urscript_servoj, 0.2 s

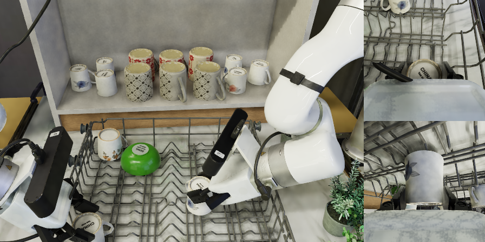R joints 31 16 -47 -90 41 138, -154 -38 70, 37 67 -65, -87 49 1, 55. L joints -43 -4 -26 102 30 -137, -233 189 73, 1 -70 -71, -100 -1 0, 58. Camera -619 48 601, 80 -8 -59, -9 -100 1
servoj([0.5382, 0.2746, -0.8271, -1.5667, 0.7111, 2.4109]) # right
rq_move(98) # right
servoj([-0.7476, -0.0739, -0.4511, 1.7831, 0.5240, -2.3909]) # left
rq_move(88) # left

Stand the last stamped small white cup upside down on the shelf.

servoj([0.5414, 0.2458, -0.8220, -1.5266, 0.7182, 2.3685]) # right
rq_move(142) # right
servoj([-0.7454, -0.1180, -0.4395, 1.7264, 0.5170, -2.3219]) # left
rq_move(141) # left
